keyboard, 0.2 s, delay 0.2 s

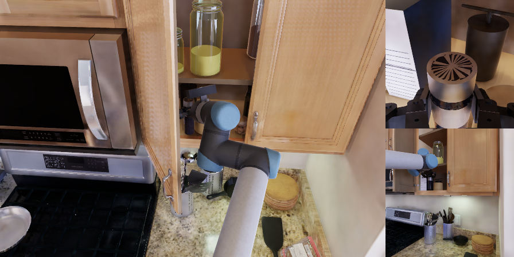R -13 587 884, -36 47 81, 92 1 40, 36. Camera 1214, 0 60 80, 100 0 0

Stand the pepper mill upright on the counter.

> x36
